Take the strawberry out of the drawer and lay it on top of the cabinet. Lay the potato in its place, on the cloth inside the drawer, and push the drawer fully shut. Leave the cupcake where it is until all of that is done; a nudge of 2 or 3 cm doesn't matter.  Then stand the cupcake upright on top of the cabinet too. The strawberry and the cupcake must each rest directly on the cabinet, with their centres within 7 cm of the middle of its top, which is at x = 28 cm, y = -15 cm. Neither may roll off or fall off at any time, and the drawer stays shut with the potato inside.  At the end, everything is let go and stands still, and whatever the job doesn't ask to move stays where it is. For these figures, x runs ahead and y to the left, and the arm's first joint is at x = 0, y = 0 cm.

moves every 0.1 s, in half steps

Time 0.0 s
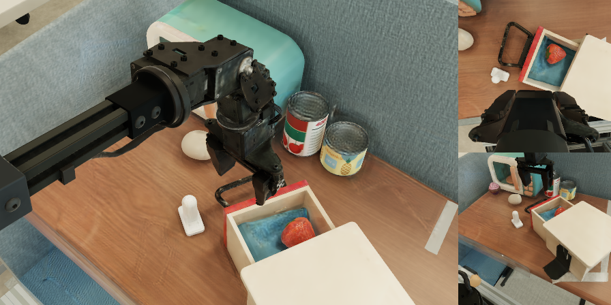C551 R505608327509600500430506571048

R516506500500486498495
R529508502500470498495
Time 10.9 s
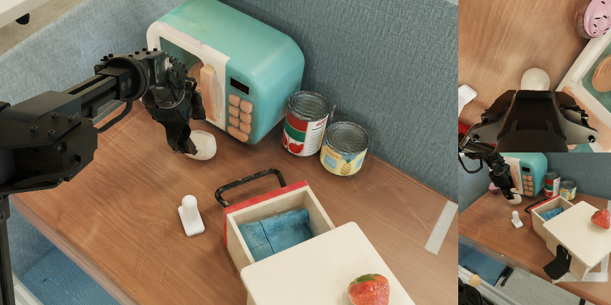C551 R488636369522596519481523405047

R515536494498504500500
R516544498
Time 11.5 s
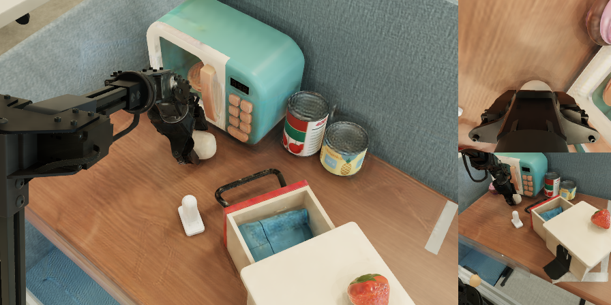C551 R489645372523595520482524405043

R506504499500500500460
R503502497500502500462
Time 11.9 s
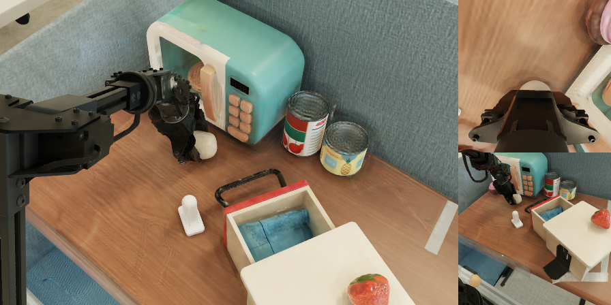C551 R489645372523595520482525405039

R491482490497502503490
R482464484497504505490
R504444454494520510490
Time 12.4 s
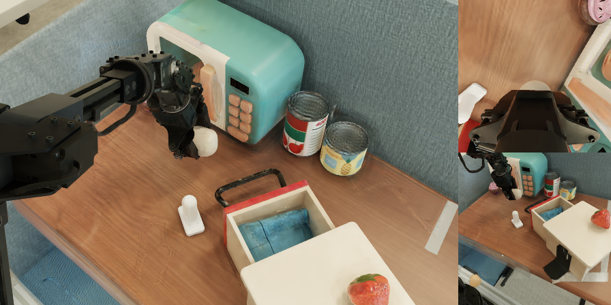C551 R490636366521597516471521407039

R567424396496566519490
R571438389495570522490
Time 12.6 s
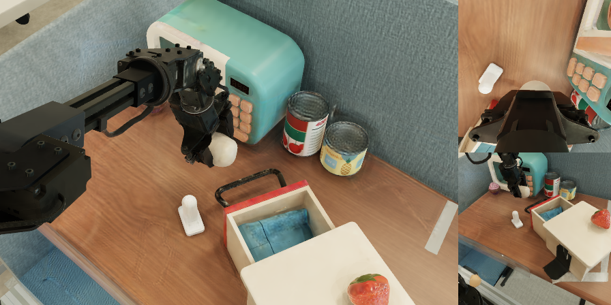C551 R497628356518598510450518415039

R575446388495572524490
R577458390495566522490
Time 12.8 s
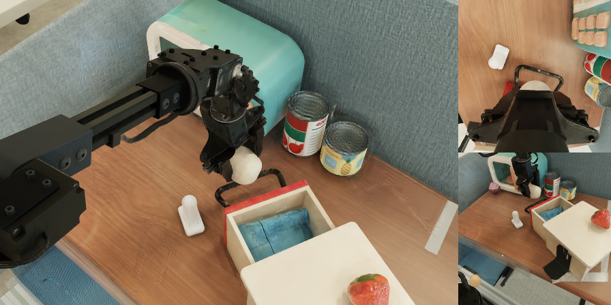C551 R504623345512599505429512430039

R581466395496558519490
R561498418497542515490
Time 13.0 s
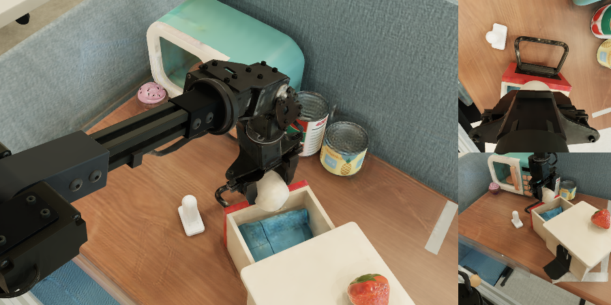C551 R514620333505600500414504448039

R543528439498528511490
R517552465498514509490
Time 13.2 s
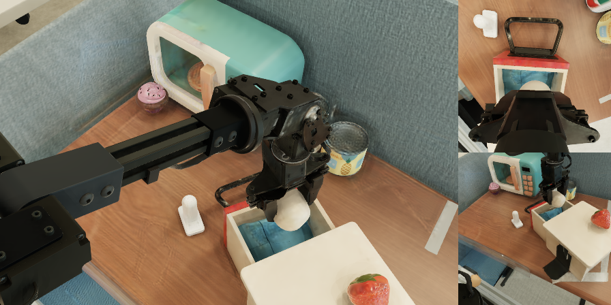C551 R518622328503600500410503456039

R501566485499506506490
R495562495
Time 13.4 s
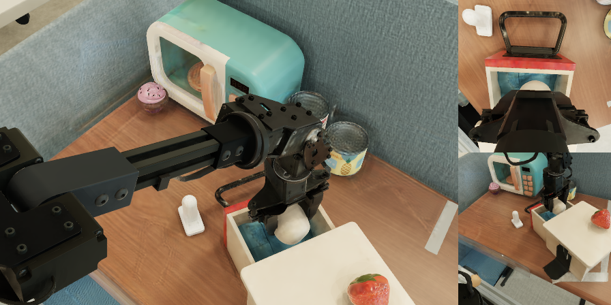C551 R518628327502600500410502457039

R493550495
R495532497
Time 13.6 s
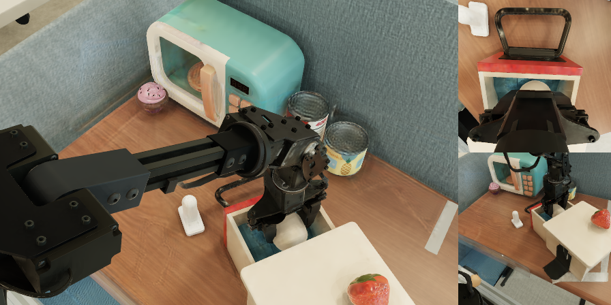C551 R518632327502600500410502457039

R495522495
R495512497
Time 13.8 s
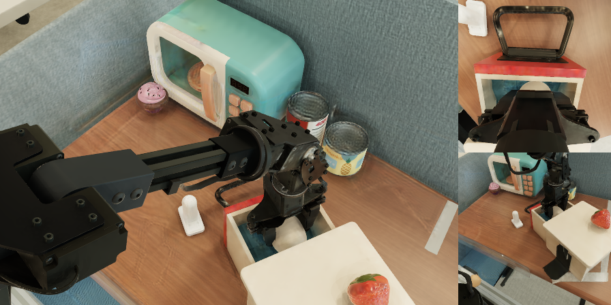C551 R518633327502600500410502457039

R495508495
R495506495
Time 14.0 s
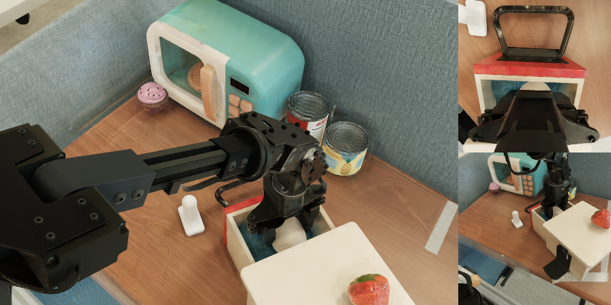C551 R518634327502600500410502457039

R495506497
R495504497
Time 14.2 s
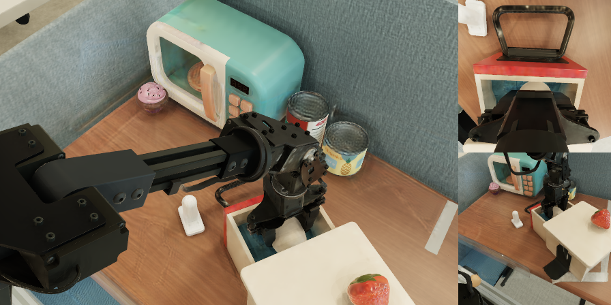C551 R518634327502600500409501458039

R495504497
R495504497
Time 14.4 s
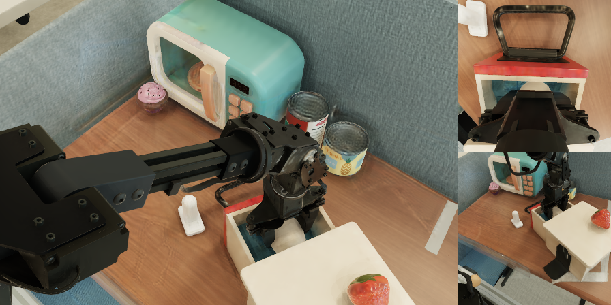C551 R518634327501600500409501458039

R497502497
hold
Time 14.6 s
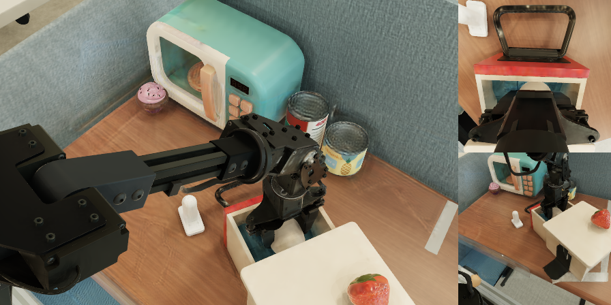C551 R518634327501600500409501458039

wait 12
R499496504498500498514
R497494507498498498510
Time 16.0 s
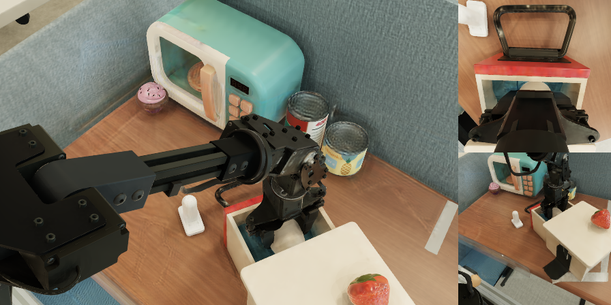C551 R518634327501600500409501458043

R499488506499498496509
R503484505
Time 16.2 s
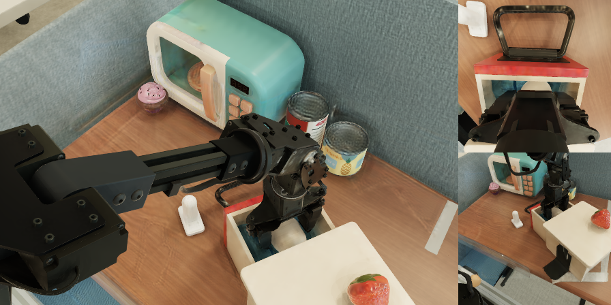C551 R518634327501600500409501458047

R503470505
R501460504
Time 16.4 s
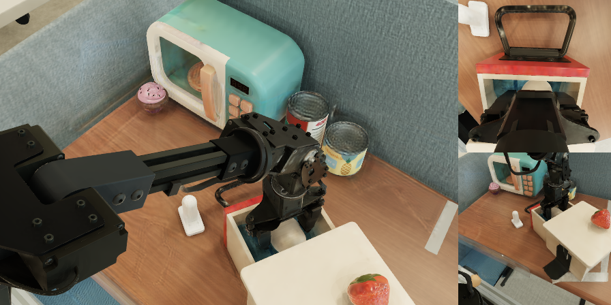C551 R518634327500600500409500458047

R499450506497500497500
R501442512496500493500
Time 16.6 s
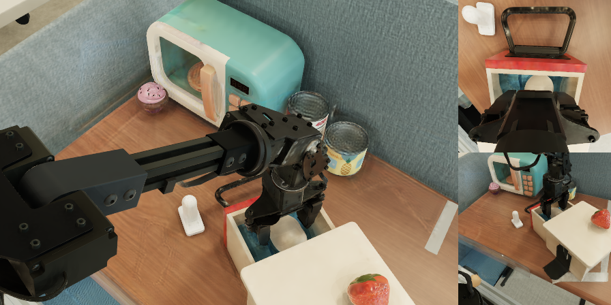C551 R517629326499600498409498459047

R487456540476500485500
R469472569458498479500
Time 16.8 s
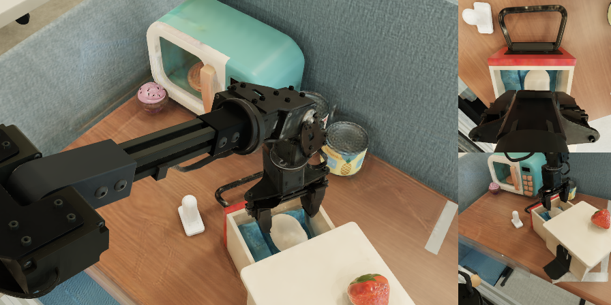C551 R517624329506599487408500462047

R457502588453492476500
R455534582447494475500
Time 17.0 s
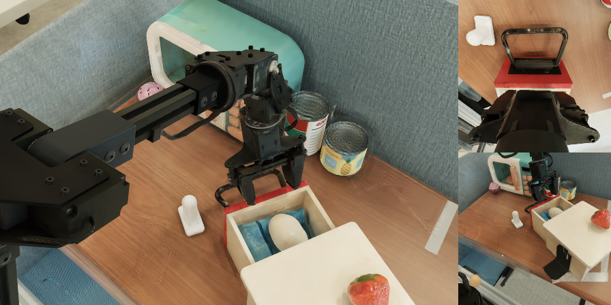C551 R513625337513594470408500460047

R469544554461496480500
R481546533475496487500
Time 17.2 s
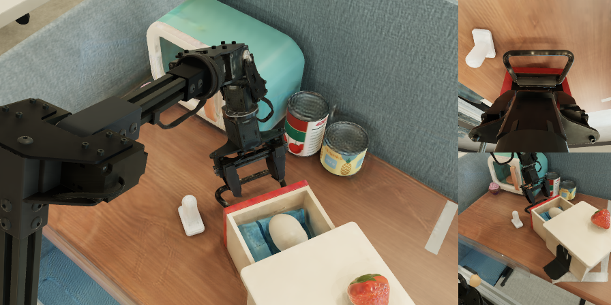C551 R510629341518590460409499459047

R494528518488498491500
R501514514496498493500
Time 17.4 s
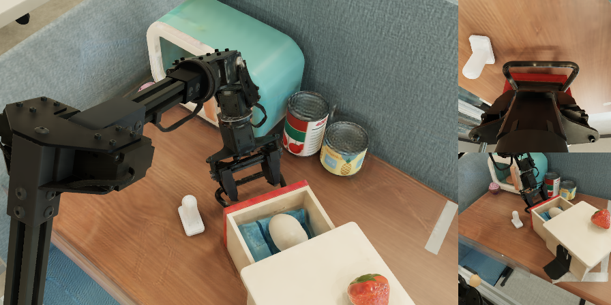C551 R509634342519587454409498458047

R505500511501500494500
R504494509503500495500
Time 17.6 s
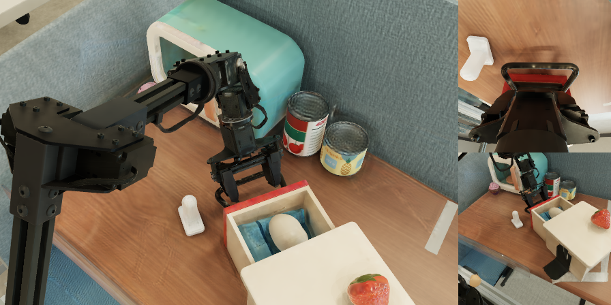C551 R509634342520587454409498458047

R504492507503500495500
R504494507503500495500
R502494508
R502492508
